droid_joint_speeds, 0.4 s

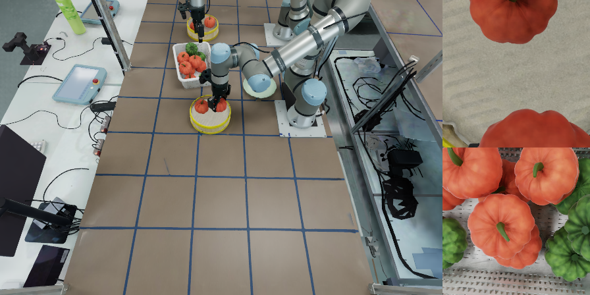R joints 109 -69 83 -107 -87 1, 570 -25 207, 2 6 -100, 30 -95 -5, 89. L joints -70 -89 -122 -59 92 60, 449 399 134, -1 2 -100, -64 -77 -1, 70. Camera 460 1128 1017, -2 -49 -87, -100 -1 3

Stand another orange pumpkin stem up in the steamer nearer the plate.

[0.02, 0.01, -0.02, -0.01, -0.01, 0.03, 0.00, 0.00, 0.00, 0.00, 0.00, 0.00, 0.00, 0.50]
